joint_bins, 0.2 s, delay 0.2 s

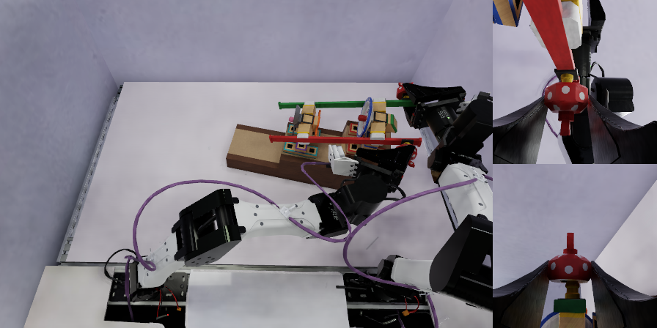R joints -21 77 48 23 -25 75, 422 -362 283, 100 7 -7, -6 -23 -97, 42. L joints -77 128 100 32 -43 -98, 240 -304 279, 84 -55 4, 7 18 98, 42. Camera -110 32 836, 51 2 -86, 1 -100 -2

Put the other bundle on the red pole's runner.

128 128 128 128 128 128 0 128 128 128 128 128 128 0
